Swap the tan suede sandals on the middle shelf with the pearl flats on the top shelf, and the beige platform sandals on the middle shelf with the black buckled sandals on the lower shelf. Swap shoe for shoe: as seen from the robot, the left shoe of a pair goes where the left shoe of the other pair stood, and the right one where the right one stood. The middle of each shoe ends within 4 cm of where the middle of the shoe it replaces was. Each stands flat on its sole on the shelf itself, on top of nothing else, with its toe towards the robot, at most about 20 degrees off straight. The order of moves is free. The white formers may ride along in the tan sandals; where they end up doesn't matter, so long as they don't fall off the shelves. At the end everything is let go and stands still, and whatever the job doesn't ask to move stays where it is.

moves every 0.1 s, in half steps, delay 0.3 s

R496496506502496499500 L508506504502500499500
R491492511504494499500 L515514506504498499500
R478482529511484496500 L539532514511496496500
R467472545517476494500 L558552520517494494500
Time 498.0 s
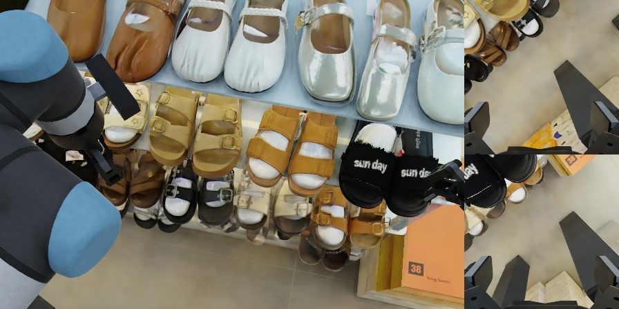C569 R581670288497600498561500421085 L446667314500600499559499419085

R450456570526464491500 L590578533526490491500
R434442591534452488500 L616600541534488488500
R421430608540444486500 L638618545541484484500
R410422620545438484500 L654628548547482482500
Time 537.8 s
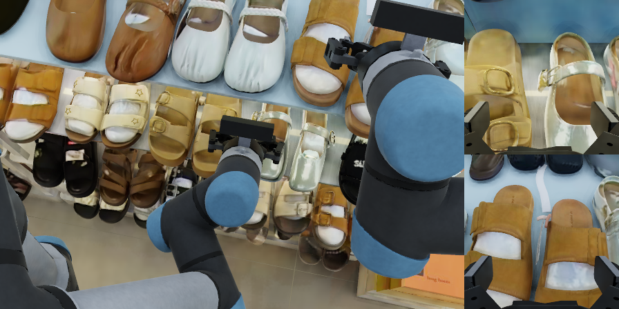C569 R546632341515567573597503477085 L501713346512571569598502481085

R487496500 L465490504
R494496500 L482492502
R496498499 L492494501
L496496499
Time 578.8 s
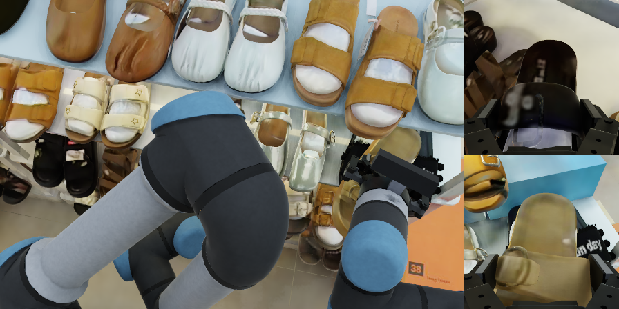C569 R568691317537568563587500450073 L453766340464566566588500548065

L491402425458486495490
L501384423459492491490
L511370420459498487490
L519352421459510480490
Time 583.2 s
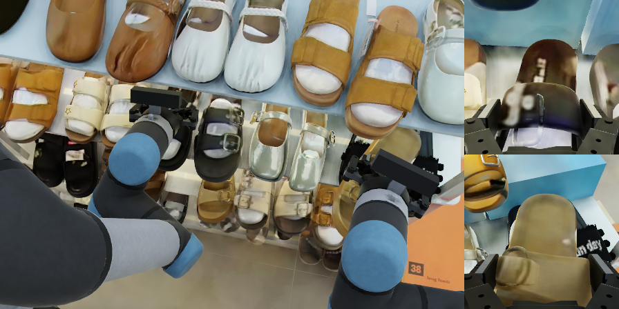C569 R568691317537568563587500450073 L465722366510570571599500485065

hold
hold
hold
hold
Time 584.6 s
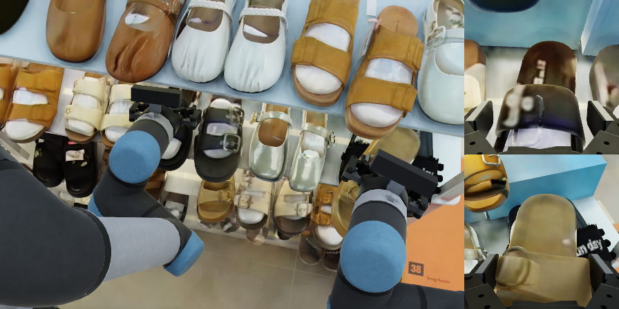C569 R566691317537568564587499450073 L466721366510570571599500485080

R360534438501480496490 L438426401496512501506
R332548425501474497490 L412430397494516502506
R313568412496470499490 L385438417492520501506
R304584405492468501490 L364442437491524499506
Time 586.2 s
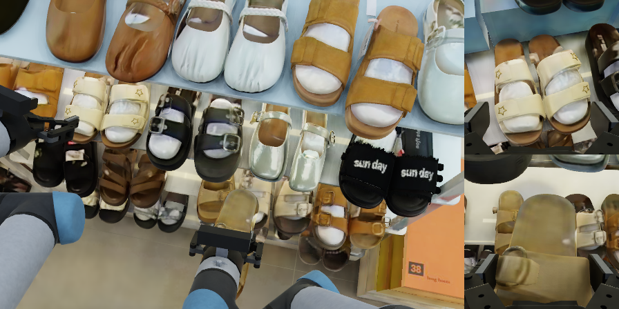C569 R493740301514578562598497482072 L412693349531571563590500456085

R364666634515488506490 L496502501
R372670639515490506490
R398674639511496502490
R419676640511502501490
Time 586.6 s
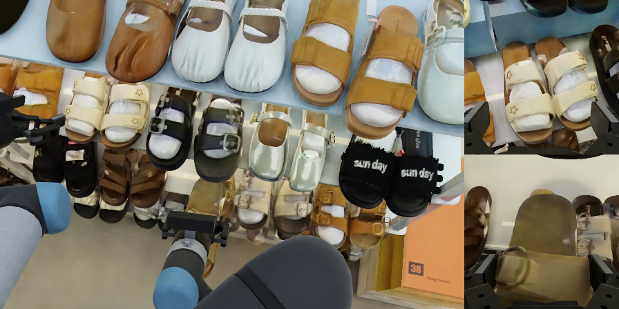C569 R476759316508574566599500488072 L409692349532571563589500455085

R446662626508506497490
R470646614504510494490
R486614587502510495490
R497588565500510494490
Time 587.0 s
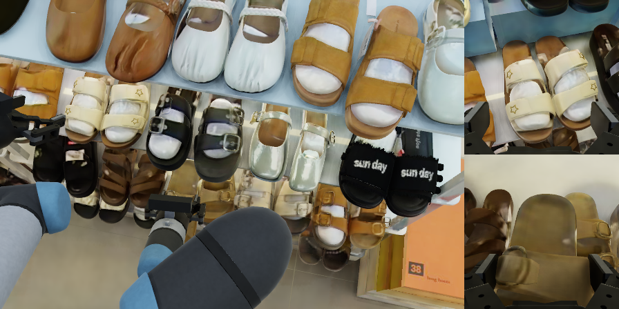C569 R464779333506571570599502490072 L409692349532571563589500455085

R501558540499508496490
R502536523
R502522512
R502512506
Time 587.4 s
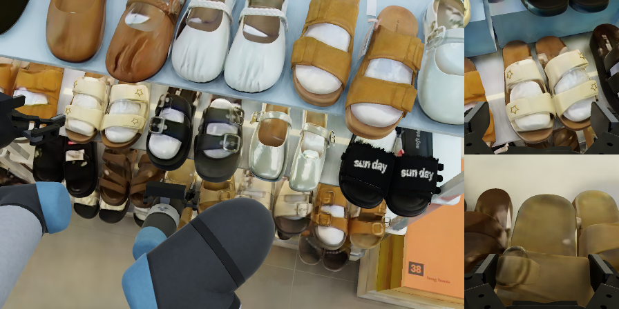C569 R462792343510570570599500486072 L409692349532571563589500455085

R503508503
R503506501
R502506499
R502504499
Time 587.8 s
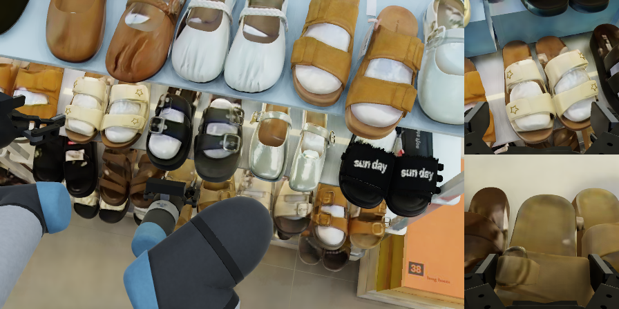C569 R462794345511570570599500484072 L409692349532571563589500455085

hold
hold
hold
hold
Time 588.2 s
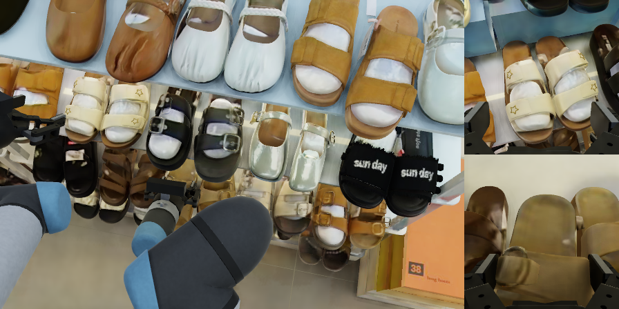C569 R462795345512571570599499484072 L409692349532571563589500455085

hold
R501508510503500501490
R502516518504502501490
R505530534506502500490
R508542548507502502490
R509546558506502500490
R511550564
R510544560
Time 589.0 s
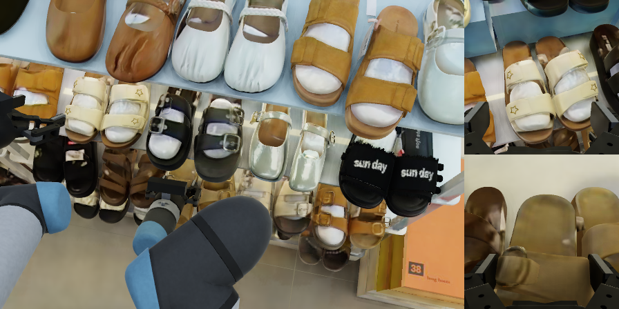C569 R462797347512569571599500483072 L409692349532571563589500455085

R509540556
R507534546
R506530536
R504522524
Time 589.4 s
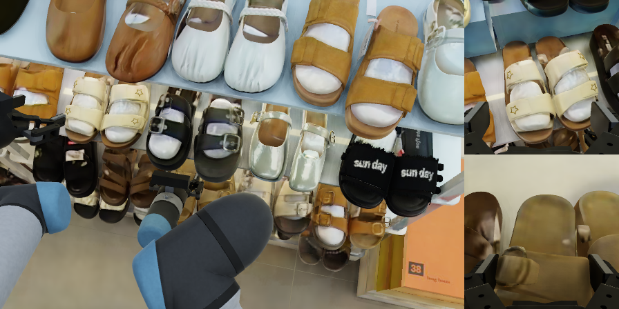C569 R464803354513568572598500483072 L409692349532571563589500455085

R501514515
R501508508
R499504504
hold
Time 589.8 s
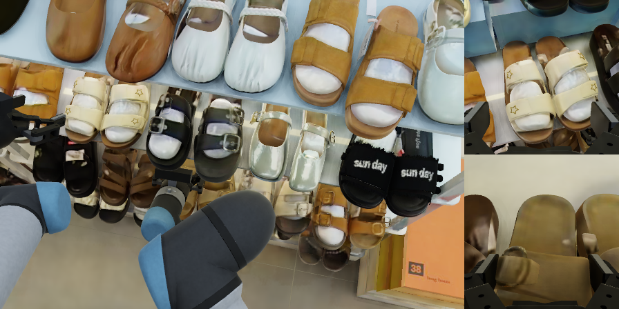C569 R465806358513568572598500482072 L409692349532571563589500455085

hold
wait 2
R500500500500500500514
R499500498500500500512
R499500498500500500512
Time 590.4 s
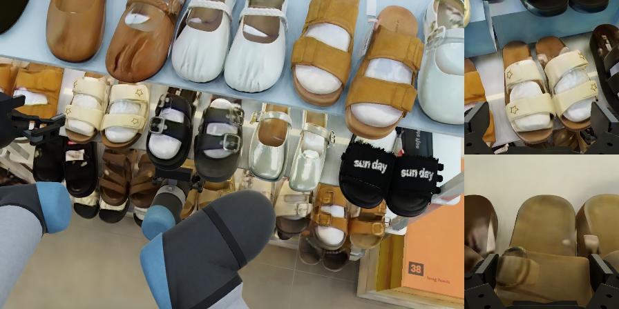C569 R464806359513568572598500483072 L409692349532571563589500455085

R499500498500500500512
R499492492500500500510
R498486488
R496462470
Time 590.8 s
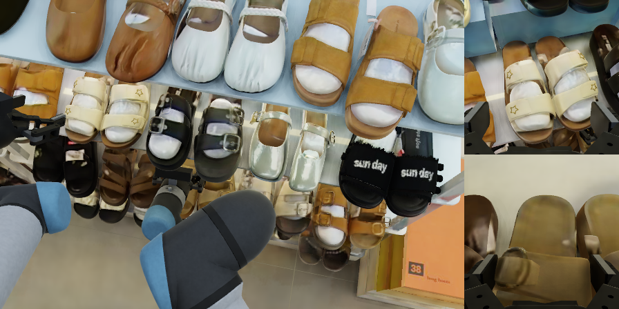C569 R464806359513568572598500483085 L409692349532571563589500455085

R493438454
R505416422501496502500
R517400397501494502500
R542394365499488503500
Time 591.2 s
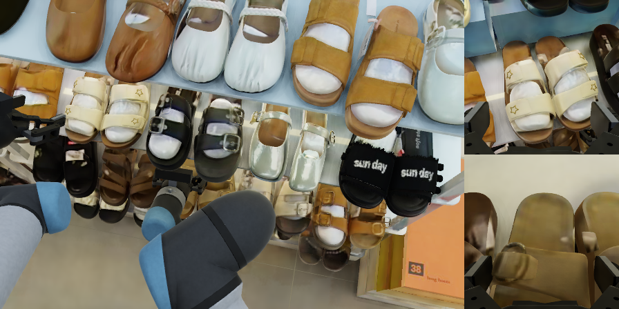C569 R465805357513568572598500483085 L409692349532571563589500455085

R562390341498486501500
R577394330498482501500
R584398327496482501500
R579410344496482501500
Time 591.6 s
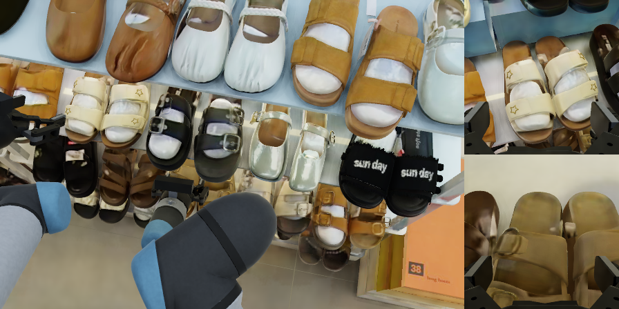C569 R468794344510569572599500486085 L409692349532571563589500455085

R571420361496484501500
R554436393498488501500
R540450421498490501500
R525466451500494500500
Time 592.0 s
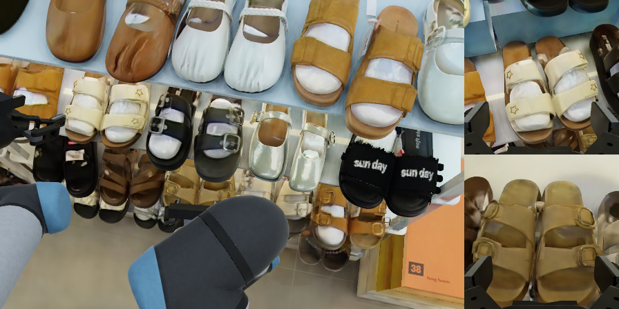C569 R478784323505570571600500493085 L409692349532571563589500455085

R514476472
R506484485
R502488493
R499490498
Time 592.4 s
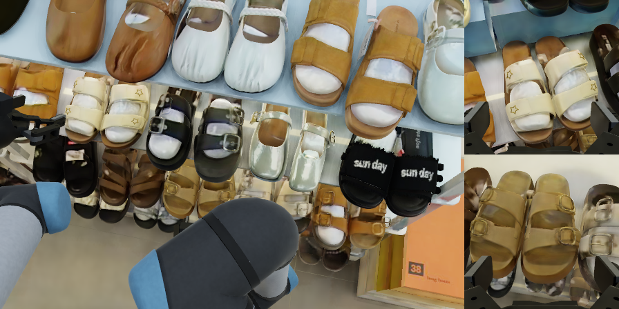C569 R482779314503571570600500497085 L409692349532571563589500455085

R500492500
R498492501
R498494501
hold
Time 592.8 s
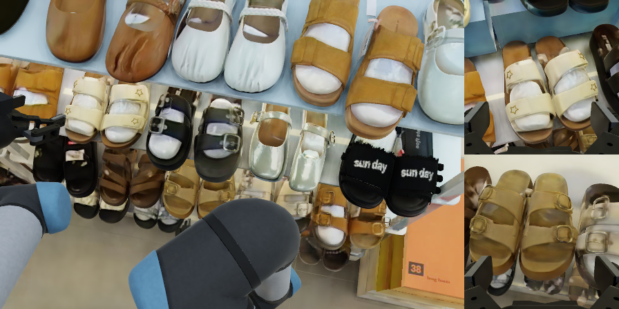C569 R483778313502571571600500497085 L409692349532571563589500455085

hold
hold
hold
hold
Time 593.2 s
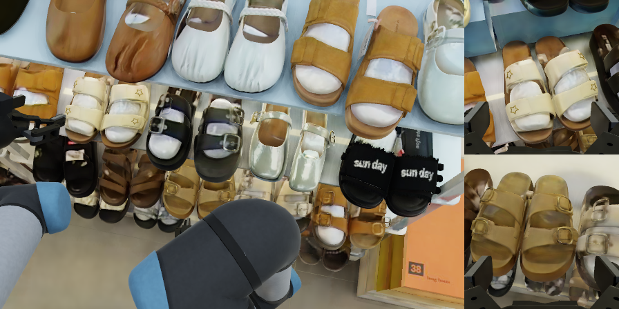C569 R483777314502570571600500497085 L409692349532571563589500455085

hold
hold
hold
hold
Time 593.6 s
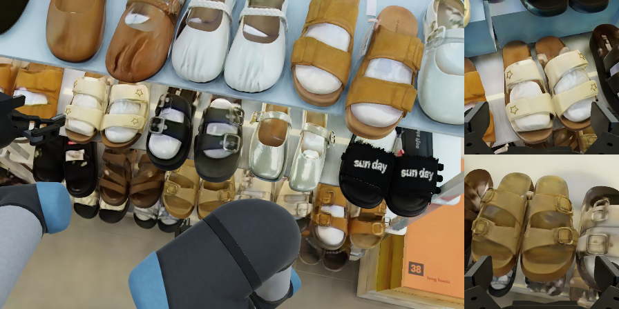C569 R482777314502570571600500497085 L409692349532571563589500455085

hold
hold
hold
hold
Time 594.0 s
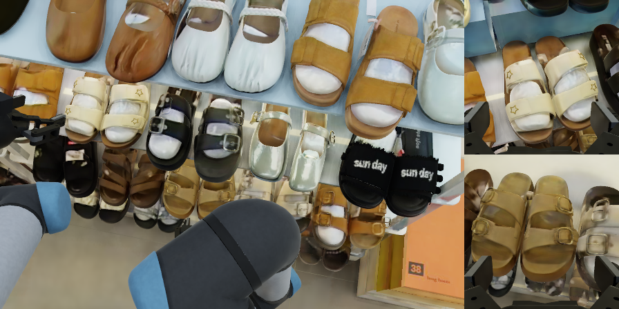C569 R482777314502570571600500497085 L409692349532571563589500455085

hold
hold
hold
hold
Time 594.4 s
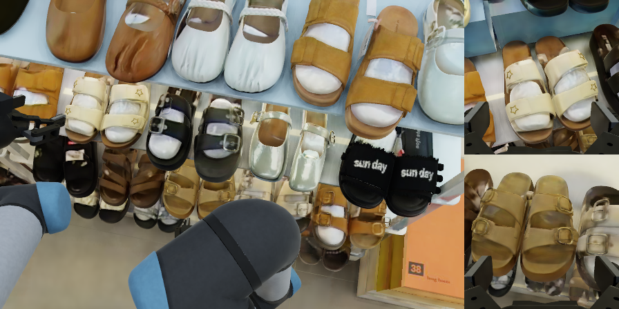C569 R482777314502571571600500497085 L409692349532571563589500455085

done
